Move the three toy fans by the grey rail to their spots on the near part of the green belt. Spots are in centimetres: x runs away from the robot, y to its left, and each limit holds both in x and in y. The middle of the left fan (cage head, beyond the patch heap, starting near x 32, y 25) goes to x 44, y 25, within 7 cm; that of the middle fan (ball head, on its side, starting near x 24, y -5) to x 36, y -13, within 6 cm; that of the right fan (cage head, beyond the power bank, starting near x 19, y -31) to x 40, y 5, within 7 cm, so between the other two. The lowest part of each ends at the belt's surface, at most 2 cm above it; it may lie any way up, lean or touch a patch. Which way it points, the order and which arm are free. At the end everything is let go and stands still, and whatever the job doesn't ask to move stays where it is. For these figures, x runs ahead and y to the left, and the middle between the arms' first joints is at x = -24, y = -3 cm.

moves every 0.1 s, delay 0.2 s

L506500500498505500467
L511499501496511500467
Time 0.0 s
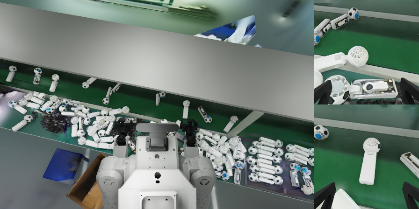C562 R568825392502534594600498498089e561815234 L442825392500537593600498500089e450815234

L519499502492520502480
L524497503490526504500
L529494505489531506500e421499537
L531495505489533507500e414495548
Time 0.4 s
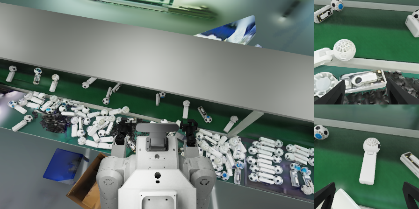C562 R568825392502534594600498498090e561815234 L448828391517546587598497483055e440816236

L534497504488536509500e408489560
L536499503487540510500e403482574
L537500502486543513500e399474589
L538500502485546516500e400466604
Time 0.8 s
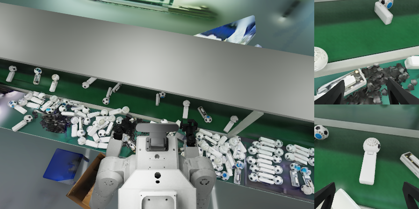C562 R568825392502534594600498498090e561815234 L459827392540556573588497453055e419815247

L539500502486549519500e403457618
L538500502487551521500e412449630
L537501502488554524500e423443639
L537503502488557528500e435438648
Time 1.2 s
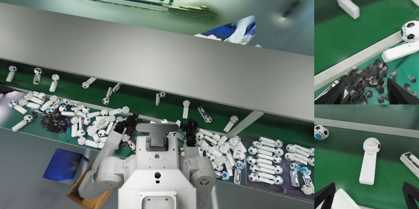C562 R568825392502534594600498498090e561815234 L471827392556565551569497428055e401812265

L538504501489561531500e449434657
L540505501490565535500e463431665
L541506502493570539500e477428671
L542507502495575543500e491426676
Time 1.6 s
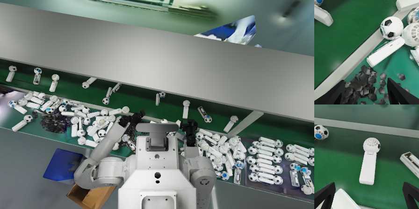C562 R568825392502534594600498498090e561815234 L480827392562570535550499414055e392808281

L539508503498577545500e502425675
L538509504500579547500e513423675
L531509505501576547500e517424665
L525510506503572546500e520425655
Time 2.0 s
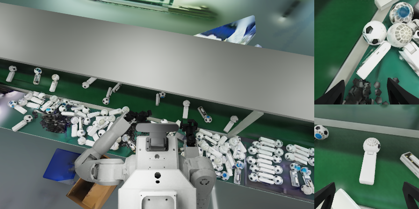C562 R568825392502534594600498498090e561815234 L491826392563575519528501404055e390804297

L516510507503565544500e519430640
L508509508503558541500e518434625
L501507510503551538500e516439609
L495505511503543534500e514445594
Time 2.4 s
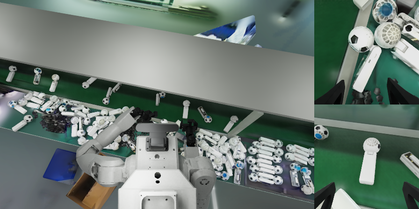C562 R568825392502534594600498498090e561815234 L500827391558582503500503400055e391799315

L490504512503536530500e512451579
L487502514503528526500e509457565
L487499514503521520500e507465550
L489497513503515515500e504473536
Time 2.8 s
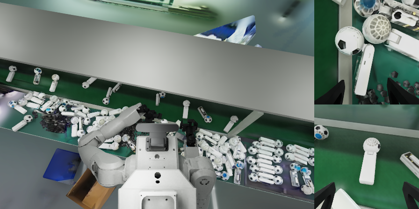C562 R568825392502534594600498498090e561815234 L503829390546588492478502403055e393793328

L492494512503508509500e502482522
L497492510502502502500
L499496505
hold
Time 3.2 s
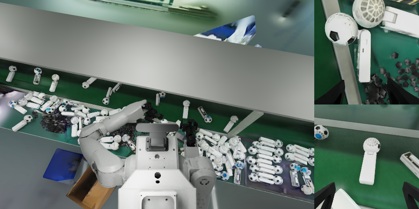C562 R568825392502534594600498498090e561815234 L500830392526596486460498409055e395785340

hold
hold
hold
L501510499
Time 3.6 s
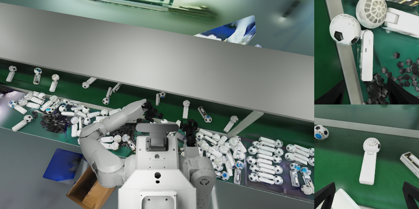C562 R568825392502534594600498498090e561815234 L500828393527595487460499408055e395785341

L502521497501501500500
L506538493
L508548490499502500500
L511544491
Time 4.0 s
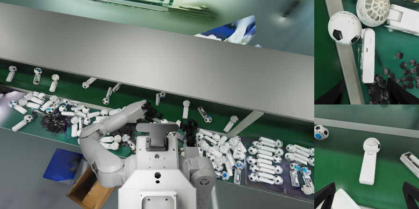C562 R568825392502534594600498498090e561815234 L500831394528595488460500408055e395786340

L511535492
L509522496
L507514499
L504506500
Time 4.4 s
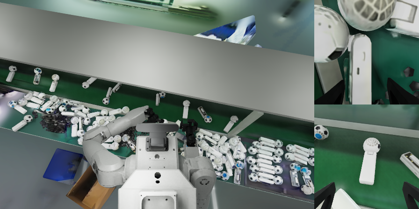C562 R568825392502534594600498498090e561815234 L503850390527595486458499409055e399792336

L501502501
hold
hold
L501499502
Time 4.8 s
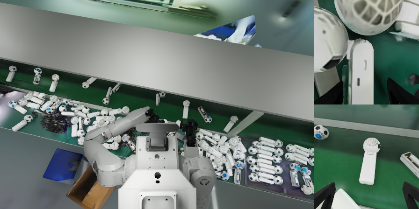C562 R568825392502534594600498498090e561815234 L504852390527595486458499409055e400793336

hold
L501500501500500500460
L500500500500500500460
L500500500500500500460
L500500500500500500473
L500500499500500500473
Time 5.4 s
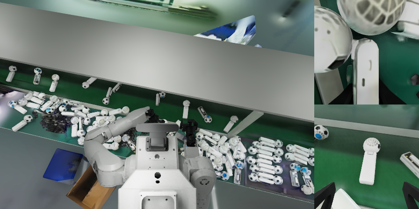C562 R568825392502534594600498498090e561815234 L505852390527595487458500409028e400793336

L500500499500500500473
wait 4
L500489500
L500479500
L504466506500499500490
L508458517501497499490
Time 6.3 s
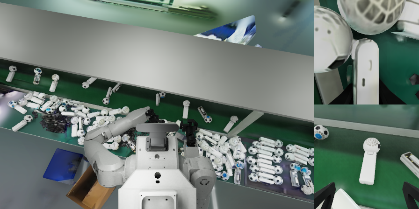C562 R568825392502534594600498498090e561815234 L505851389527595487458499409027e401793336

L516466535502493499490
L524478545501491499490
L531491550500489499490
L534495552500489499490
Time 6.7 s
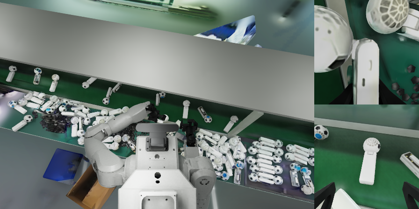C562 R568825392502534594600498498090e561815234 L507839398527595489464499407027e403790342

L531499548501490499490
L528501544501491499490
L520511532500493500490
L515520523500495500490
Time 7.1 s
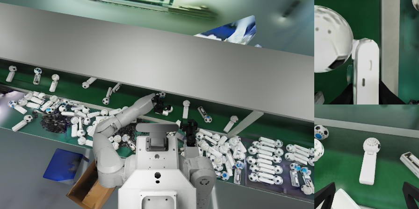C562 R568825392502534594600498498090e561815234 L518839417529595492478499403027e418790351

L509523512e520511496
L505524504e514512493
L502521499
L502516498
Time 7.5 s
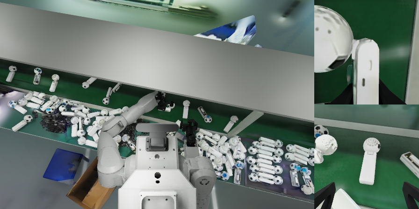C562 R568825392502534594600498498090e561815234 L522844425529595495484500401027e428791353

L501511500
L502506501
L503502500
L503501500
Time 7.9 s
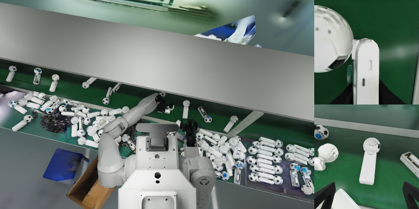C562 R568825392502534594600498498090e561815234 L522852425529596494484499401027e429794351

hold
hold
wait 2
R500501499497496500484 L501499500500500500540
R501502497493493500484 L500499500500500500540
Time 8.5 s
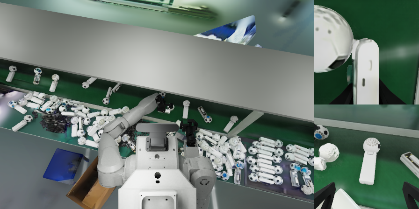C562 R568825392502534594600498498090e562815234 L522852425529595495484499401027e430794351

R502503495487486499492 L500499500500500500539
R505502494484481498500 L499499500500500500519
R505502493482478497500 L496489500500500500505
R507502492480477495500e587488526 L492479501
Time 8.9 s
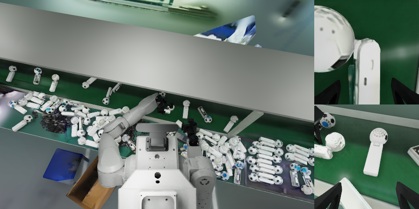C562 R567828390494544590600499508072e568815234 L522852425529595495484499401066e430794351

R505503491480476493500e594481532 L485459503
R505504490479474491500e601473540 L477445508
R506505490479474490500e599468542 L464448508502496500500
R506505490479475490500e618449550 L455460507502495500500
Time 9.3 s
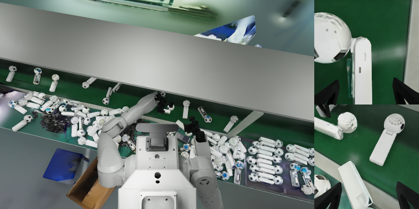C562 R569829388476561576595500530072e590813241 L521846423530595493483498402070e427792352

R508505490479475489500e630430560 L441482501500493501500
R509506488479474487500e635413569 L432500496499491501500
R511507486477472484500e638397581 L427506494499490501500
R514508485476470482500e638383594 L426507494499490501500
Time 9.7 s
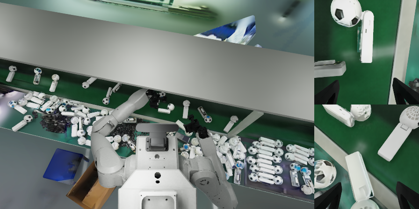C562 R568829386467570563588500547072e610807249 L507827427531595497488501401070e413786352

R517508484476472481500e628379595 L428505495499491501500
R520508484477473481500e616379594 L429503496500491501500
R524507485480478482500e603385585 L429504495500490501500
R528507486482482483500e589392576 L428505494500490501500e464495465
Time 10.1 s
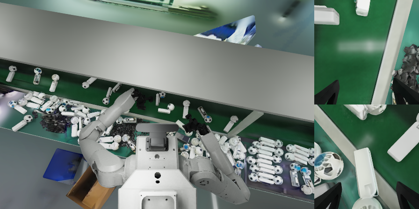C562 R565830385461577550580501560072e629796260 L477829424531595500503500400070e393785339

R530506487484486484500e577399566 L428506493499491501500e467494465
R531505489487489486500e565408557 L430507492499491501500
R531503491489492488500e554417548 L431506492499491501500
R529502494492495490500e543428539 L430505492499491501500
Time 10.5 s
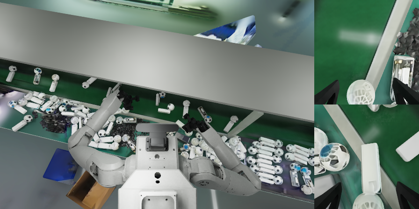C562 R564831384460583539572502569072e643783272 L450829423531595505516500401070e380782326

R525500497495497492500e533440531 L436503494499492501500
R520498500497498494500e524453523 L443504495499493501500
R515497503499499496500e515467516 L460503496500495501500
R509495506 L473503497500496501500
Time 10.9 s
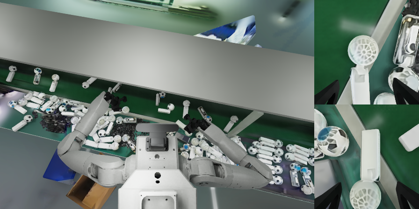C562 R567832381464588531568503573072e653769281 L428829421530595508526499403070e370777316

R503496506 L488502497
L496501498
hold
hold
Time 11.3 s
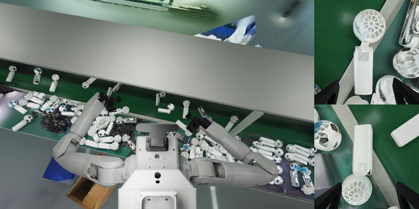C562 R572831382468590530568500573072e657760285 L416830420529595509531500405070e366774312

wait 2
R493509505 L502509503
R486518510 L505520505499501500500
R476531518501502501500 L510533507
R471537523e474544520 L515542506
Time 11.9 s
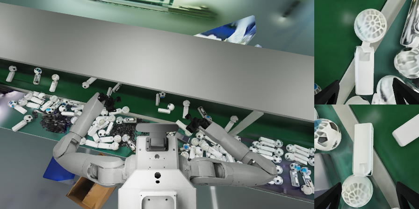C562 R571834383468590530568500573072e655763286 L416832421529595510531500405070e367775312

R475537522e478533522 L515538505
R480534521e481525522 L512533502
R490520521 L508522501
R496509517 L504515501
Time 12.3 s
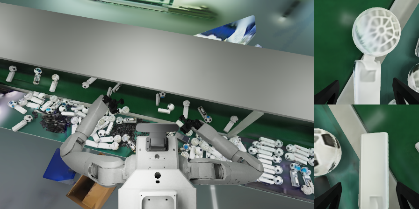C562 R560850386467590528568503573072e647777290 L420846423529595509531499405070e373782315

R499503508 L502508501
R499501503e501498506 L501504500
Re502496504
R501498502
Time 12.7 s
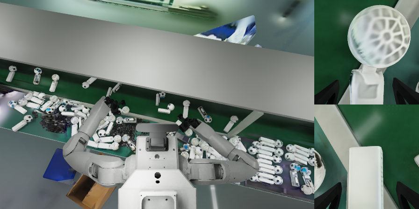C562 R559854391467589530569501572072e644781294 L422851424529595508531499405070e375784316

R504497505
R503498503
hold
hold
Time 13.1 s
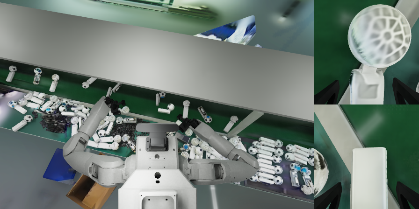C562 R558854391467589530569501572072e644781294 L422851424529595508531499405070e375784316

hold
hold
R499499500500500500460 L500500500500501500460
R500500500500500500460 L500500500500501500460
R500500501500500500460 L500500500500500500460
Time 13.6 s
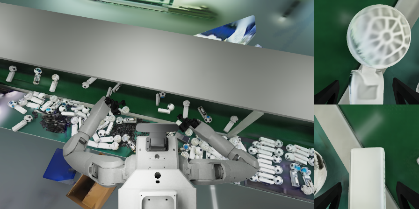C562 R559854391467589530569501572066e644781294 L422851423529595508531499405063e375784316

R500500500500500500460 L500500500500500500460
R500500500500500500460 L500499500500500500460
R500500500500500500460 L500499500500500500460
hold
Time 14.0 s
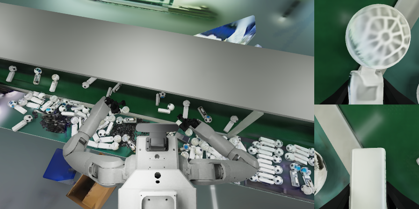C562 R559854391467589530569501572043e644780295 L422851423529595509530499405041e375784316

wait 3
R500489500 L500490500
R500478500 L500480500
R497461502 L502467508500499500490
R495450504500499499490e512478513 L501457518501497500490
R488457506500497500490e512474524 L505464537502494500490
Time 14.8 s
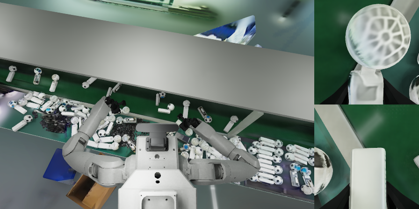C562 R558849391467590530569501572043e645779295 L423849422529595506530497405041e375783316

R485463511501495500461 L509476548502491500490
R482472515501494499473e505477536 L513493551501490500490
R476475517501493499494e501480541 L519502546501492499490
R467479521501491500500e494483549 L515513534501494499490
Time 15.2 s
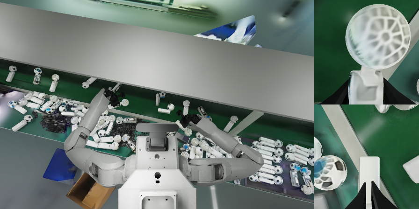C562 R555836392466590528567501575003e648772301 L422837436527596510539499408041e378781325

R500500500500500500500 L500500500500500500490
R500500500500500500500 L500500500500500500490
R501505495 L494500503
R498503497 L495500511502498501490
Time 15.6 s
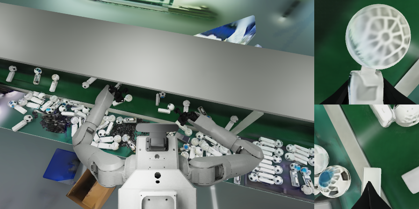C562 R550833395465589528564501577000e648769308 L428839445528595513544499410041e386784333

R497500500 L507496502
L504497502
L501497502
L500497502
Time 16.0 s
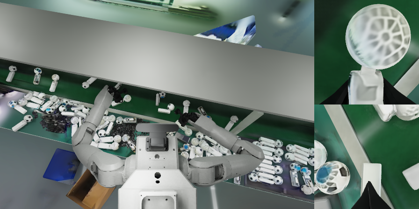C562 R552834393466590527564501577000e649768307 L426840445526596512545499411041e386784333

L500498501
hold
hold
hold
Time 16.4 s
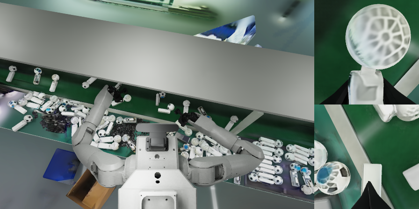C562 R552834393466590527564501577000e649768307 L426840445527596513545499411041e386784333

R505501497499500499540 L504506504500499500490
R510502493498501498540 L507513509
R520503487497501495540 L509519510500499499490
R528505481495501494540e516470496 L509521508
R529509484495501494531 L506519504500499499490
R527508494498502494517 L503517501
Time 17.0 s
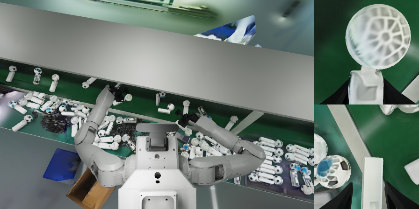C562 R554835391468591525564502577042e650767307 L428843448527595513546499411041e389785335

R514517500500502496500 L502514498
R501527499499501498500 L501510499
R495530502e493510511 L499507499
R491528503e492509514 L500504499
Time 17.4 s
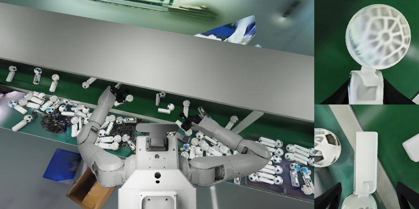C562 R564841387476595521566500575072e653760306 L429849449528595514547499412041e392787336

R493518508 L500503499
R496510514
R497508508
R498509502
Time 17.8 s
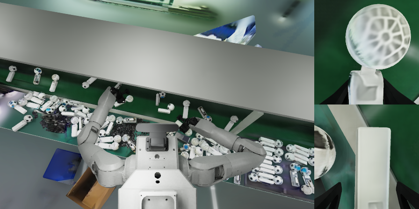C562 R561852387476595520566501575072e650764309 L429850449528595513547499412041e393787336

R498505500e500496507
R499502500e501494506
R500497503
R501494507
